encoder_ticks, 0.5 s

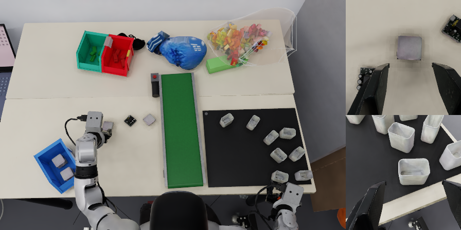R joints 24 -19 -58 -45 38 69 16, 164 -345 71, 78 -25 -58, -32 -95 -2, 64. L joints -46 48 1 12 -23 80 -24, 365 273 61, 59 -5 -81, -9 -100 0, 49. Camera 30 8 1008, 39 1 -92, 0 -100 -1
2323,1827,1391,1538,2475,2839,2230,64,1528,2597,2064,2187,1783,2956,1777,49

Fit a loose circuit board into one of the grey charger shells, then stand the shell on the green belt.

2267,1821,1551,1733,2346,2649,2232,63,1489,2567,1961,2409,1825,2744,1710,48
